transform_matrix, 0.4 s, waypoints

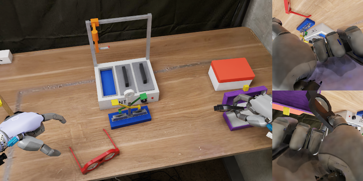R 444 -362 127, 52 35 -78, -86 23 -46, 8, tips -57 -152 226, -55 -169 228, -30 -142 132, -9 -144 128, 10 -152 121. L 428 258 191, -8 -42 -90, 98 -19 0, 92, tips -69 121 215, -70 230 215, -24 158 120, -4 160 116, 15 165 107. Camera 37 98 885, 59 -13 -79, -22 -98 0
right matrix: -0.016 -0.855 0.518 0.444 -0.907 0.231 0.353 -0.362 -0.422 -0.464 -0.779 0.127; gripper: 0.008; thumb: -0.057 -0.152 0.226; index: -0.055 -0.169 0.228; middle: -0.030 -0.142 0.132; ring: -0.009 -0.144 0.128; little: 0.010 -0.152 0.121
left matrix: 0.171 0.982 -0.083 0.428 0.887 -0.190 -0.422 0.258 -0.430 -0.002 -0.903 0.191; gripper: 0.092; thumb: -0.069 0.121 0.215; index: -0.070 0.230 0.215; middle: -0.024 0.158 0.120; ring: -0.004 0.160 0.116; little: 0.015 0.165 0.107

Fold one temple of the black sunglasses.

right matrix: -0.124 -0.712 0.691 0.454 -0.992 0.086 -0.090 -0.444 0.005 -0.697 -0.717 0.108; gripper: 0.000; index: -0.055 -0.169 0.227
left matrix: 0.172 0.982 -0.075 0.429 0.890 -0.188 -0.415 0.261 -0.422 0.005 -0.907 0.192; gripper: 0.095; index: -0.070 0.230 0.216; middle: -0.025 0.158 0.120
